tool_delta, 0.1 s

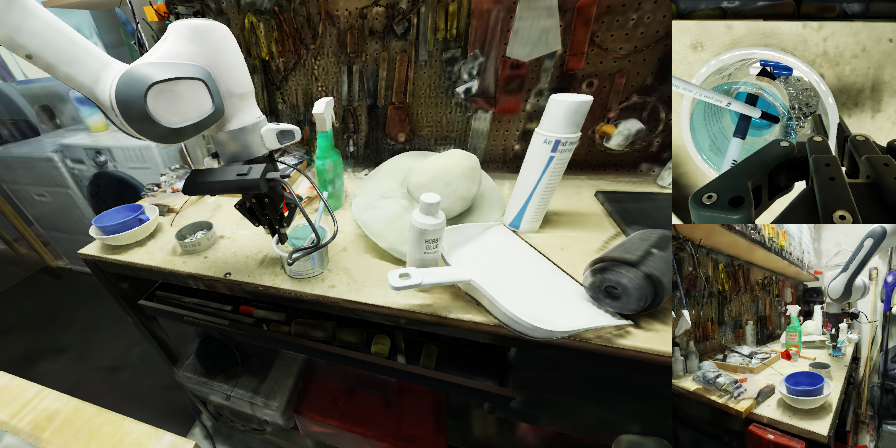R -133 305 426, 10 99 -2, -95 10 29, 11. Camera 365, -5 55 83, 100 8 0

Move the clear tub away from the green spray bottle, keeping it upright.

R500499482500501500509
